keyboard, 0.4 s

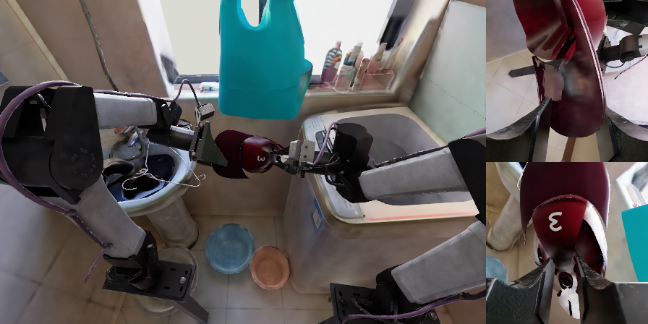R 70 409 400, -95 9 30, 17 -64 74, 25. L -72 405 386, 94 33 -3, 26 -79 -55, 45. Camera 1034, -3 73 69, 100 3 0

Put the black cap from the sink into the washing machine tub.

R> d1 r13 w5 k1 e2 l1 x25 L> a44 r11 w4 k1 q2 j2 z12
